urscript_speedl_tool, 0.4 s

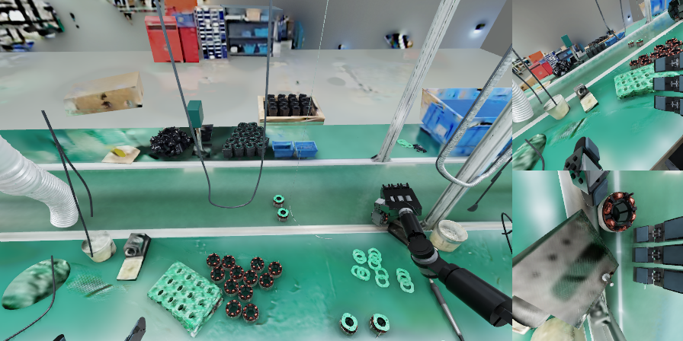R 525 805 628, 14 98 -17, -77 0 -64, 72, tips -112 -55 137, -128 -136 137, -105 -157 137, -79 -175 129. L -408 678 176, -29 35 89, 95 3 30, 114, tips -111 41 144, -161 175 130, -136 197 130, -109 215 122. Base. Camera 819, 0 66 75, 100 0 0

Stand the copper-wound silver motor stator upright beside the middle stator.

speedl(in_tool([0.000, 0.000, 0.002, 0.00, 0.00, 0.00]), a=5) # right
rq_move(186) # right
set_thumb([0.001, -0.018, -0.011]) # right
set_index([0.030, 0.038, -0.015]) # right
set_middle([0.071, 0.094, -0.022]) # right
set_ring([0.067, 0.095, -0.020]) # right
speedl(in_tool([0.000, 0.000, 0.000, 0.00, 0.00, 0.00]), a=5) # left
rq_move(0) # left
set_thumb([0.000, 0.000, 0.000]) # left
set_index([0.000, 0.000, 0.000]) # left
set_middle([0.000, 0.000, 0.000]) # left
set_ring([0.000, 0.000, 0.000]) # left
set_base([0.000, 0.000, 0.000])
